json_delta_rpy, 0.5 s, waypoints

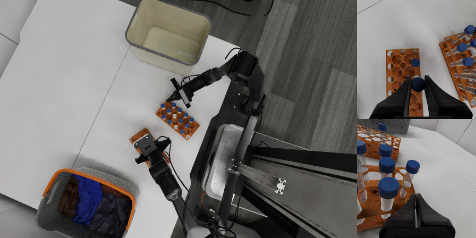R 384 -177 71, 62 67 -40, 78 -55 29, 0. L 371 53 166, 41 -27 -87, -56 -83 -1, 20. Camera 270 8 1033, 3 -12 -99, -92 -39 1

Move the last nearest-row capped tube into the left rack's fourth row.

{"right": {"position": {"x": -4.7, "y": -2.4, "z": -9.5}, "rotation": {"roll": -1.3, "pitch": 2.4, "yaw": -0.4}}, "left": {"position": {"x": -0.1, "y": 1.6, "z": -54.8}, "rotation": {"roll": 0.1, "pitch": -0.1, "yaw": 0.0}, "grip": 0.08}}
